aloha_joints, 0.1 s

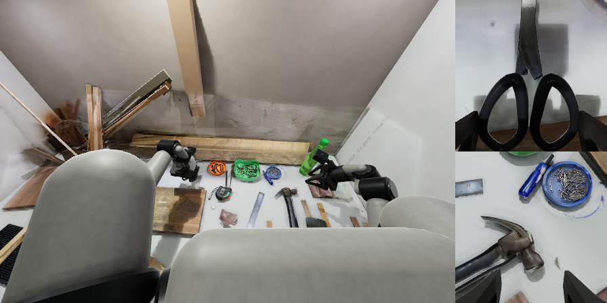R joints 30 22 31 -139 -26 30 -91, 421 -272 149, 37 52 -77, 82 -58 1, 41. L joints -7 33 -11 -104 39 81 6, 487 248 70, 21 -5 -98, -24 -97 0, 69. Torso joints 709. Base. Camera 65 62 673, 70 0 -72, 0 -100 0
[-0.122, 0.577, -0.193, -1.808, 0.674, 1.406, 0.107, 0.76, 0.517, 0.387, 0.536, -2.421, -0.455, 0.524, -1.594, 0.46, 0.709, 0.000, 0.000, 0.000]

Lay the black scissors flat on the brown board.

[-0.086, 0.617, -0.165, -1.865, 0.698, 1.408, 0.107, 0.66, 0.517, 0.387, 0.536, -2.421, -0.455, 0.524, -1.594, 0.47, 0.709, 0.000, 0.000, 0.000]
